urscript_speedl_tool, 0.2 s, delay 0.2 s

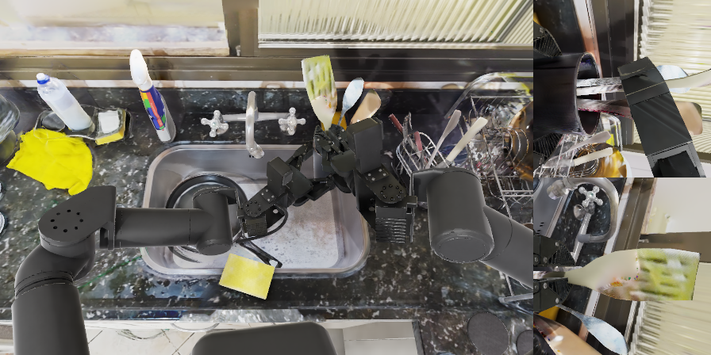R 130 583 390, -28 42 86, 93 -11 36, 13. L 166 679 395, 75 2 66, 66 -11 -74, 73. Camera 1015, 1 90 44, 100 -1 0

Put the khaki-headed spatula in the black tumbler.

speedl(in_tool([0.000, 0.000, 0.000, 0.00, 0.00, 0.00]), a=5) # right
rq_move(199) # right
speedl(in_tool([0.000, 0.000, 0.000, 0.00, 0.00, 0.00]), a=5) # left
rq_move(136) # left
